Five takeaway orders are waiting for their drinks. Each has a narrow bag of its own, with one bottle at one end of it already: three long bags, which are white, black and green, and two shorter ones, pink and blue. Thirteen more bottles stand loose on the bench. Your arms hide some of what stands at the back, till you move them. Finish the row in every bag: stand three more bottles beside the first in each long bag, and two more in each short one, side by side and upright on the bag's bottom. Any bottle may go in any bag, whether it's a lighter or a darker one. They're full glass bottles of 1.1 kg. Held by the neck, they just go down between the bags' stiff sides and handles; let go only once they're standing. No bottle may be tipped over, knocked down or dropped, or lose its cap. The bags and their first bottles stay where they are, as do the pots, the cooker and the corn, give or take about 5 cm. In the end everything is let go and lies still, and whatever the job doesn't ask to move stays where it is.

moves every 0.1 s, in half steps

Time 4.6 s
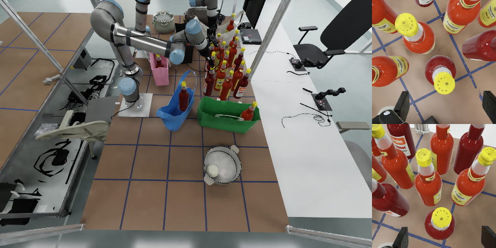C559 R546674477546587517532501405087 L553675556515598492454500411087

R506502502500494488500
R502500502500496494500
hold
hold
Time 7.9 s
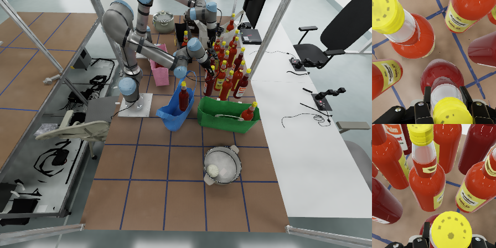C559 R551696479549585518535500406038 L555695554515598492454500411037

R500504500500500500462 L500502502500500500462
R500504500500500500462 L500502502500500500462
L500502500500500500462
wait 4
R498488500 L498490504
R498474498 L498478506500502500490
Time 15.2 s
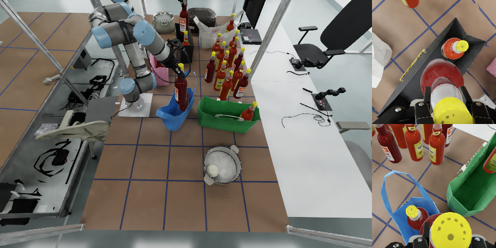C559 R494643415543586527552500415037 L495640616513598488434500425037

R442524516502496496490
R468516511
R484510506
R492506504
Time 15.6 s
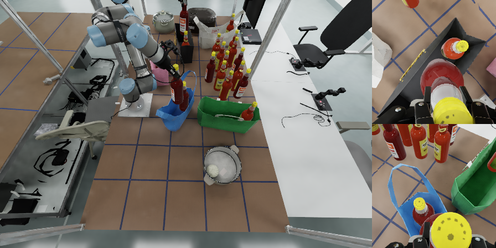C559 R489645417544585528553500415037 L495640616513598488434500425037

R496504504
R498502502
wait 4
R500510500 L500512500
R498522500 L500524500
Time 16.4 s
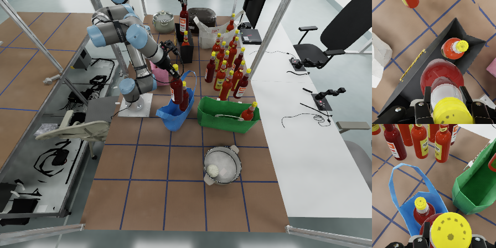C559 R488646417544585528553500415037 L495640616513598488434500425037

R498532500 L500536502
R498538500 L500544502
R498542500 L500548502
R498544500 L500548502
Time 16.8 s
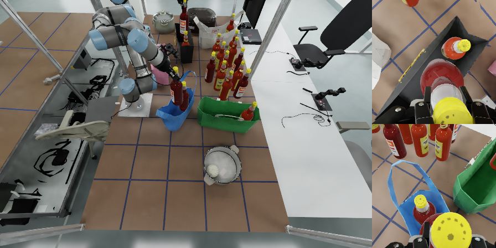C559 R488650417544585528553500415037 L495645616513598488434500425037

R500544500 L500550500
R500544498 L500550500
R500544498 L500552500
R500544498 L500552500
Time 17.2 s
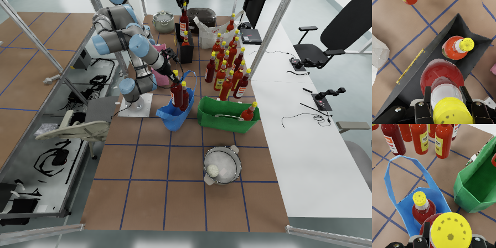C559 R488656417544585528553500415037 L495650616513598488434500425037

R500544498 L500552500
R500544500 L500552500
R500546500 L498552500
R500546500 L498552500
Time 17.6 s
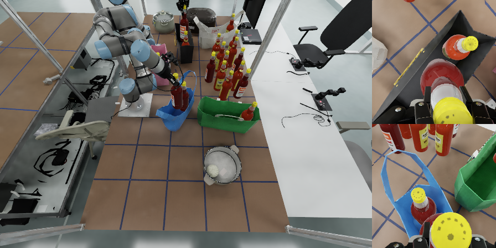C559 R488661417544585528553500415037 L495656616513598488434500425037

R502546500 L498552500
R502546500 L500552500
R502544500 L500552500
R500544500 L500552500
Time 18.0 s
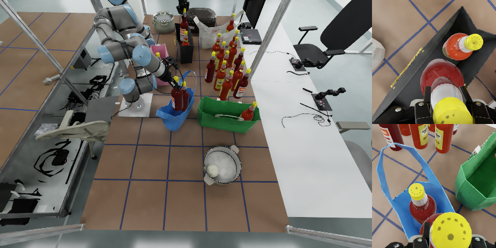C559 R488667417544585528553500415037 L495662616513598488434500425037

R500544498 L500552500
R500544498 L500550500
R500544498 L500550500
R500546498 L500550500
